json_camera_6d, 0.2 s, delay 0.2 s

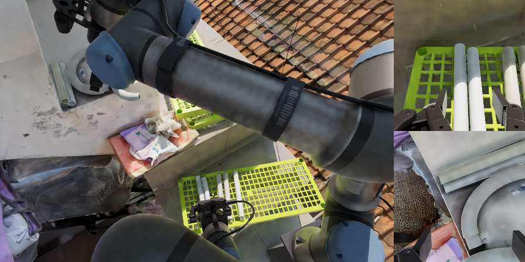R -264 -141 558, -49 51 70, -10 -84 54, 87. L 34 255 773, -13 -22 97, 98 -15 10, 54. Camera 911, -1 -54 -84
{"right": {"position": [-0.264, -0.141, 0.558], "rotation": [-0.864, -0.191, -0.466, -0.103, -0.838, 0.536], "gripper": 0.087}, "left": {"position": [0.034, 0.255, 0.773], "rotation": [-0.123, -0.965, -0.233, 0.984, -0.149, 0.098], "gripper": 0.054}}

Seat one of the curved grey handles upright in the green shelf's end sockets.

{"right": {"position": [-0.272, -0.130, 0.572], "rotation": [-0.869, -0.188, -0.458, -0.104, -0.835, 0.540], "gripper": 0.044}, "left": {"position": [0.034, 0.255, 0.773], "rotation": [-0.122, -0.965, -0.231, 0.984, -0.148, 0.099], "gripper": 0.054}}
